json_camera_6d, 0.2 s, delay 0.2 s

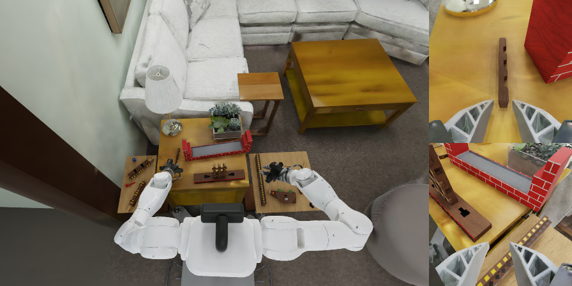R 291 162 1330, -54 -8 84, 67 -65 37, 31. L -262 143 1487, 8 -27 96, 99 10 -6, 22. Camera 1389, -1 -50 -87
{"right": {"position": [0.291, 0.162, 1.330], "rotation": [-0.513, -0.758, -0.403, 0.667, -0.647, 0.369], "gripper": 0.031}, "left": {"position": [-0.262, 0.143, 1.487], "rotation": [0.077, -0.959, -0.273, 0.994, 0.097, -0.059], "gripper": 0.022}}

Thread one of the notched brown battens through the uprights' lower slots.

{"right": {"position": [0.291, 0.162, 1.330], "rotation": [-0.512, -0.758, -0.403, 0.667, -0.647, 0.369], "gripper": 0.030}, "left": {"position": [-0.259, 0.135, 1.512], "rotation": [0.090, -0.958, -0.273, 0.992, 0.109, -0.056], "gripper": 0.018}}
